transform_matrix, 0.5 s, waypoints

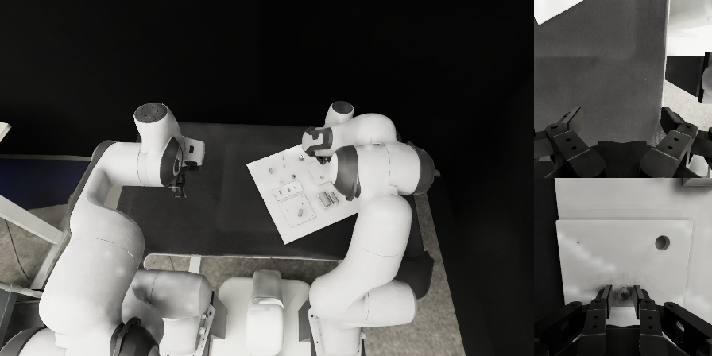R 597 -250 44, 0 0 -100, -43 90 0, 25. L 329 243 318, 1 0 -100, -100 0 -1, 85. Camera -122 -15 1177, 48 1 -88, 3 -100 1
right matrix: -0.904 -0.428 0.001 0.597 -0.428 0.904 -0.002 -0.250 0.000 -0.002 -1.000 0.044; gripper: 0.025
left matrix: -0.003 -1.000 0.012 0.329 -1.000 0.003 -0.002 0.243 0.002 -0.012 -1.000 0.318; gripper: 0.085

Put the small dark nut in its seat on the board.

right matrix: -0.904 -0.428 0.002 0.598 -0.428 0.904 -0.002 -0.250 -0.001 -0.003 -1.000 0.073; gripper: 0.000
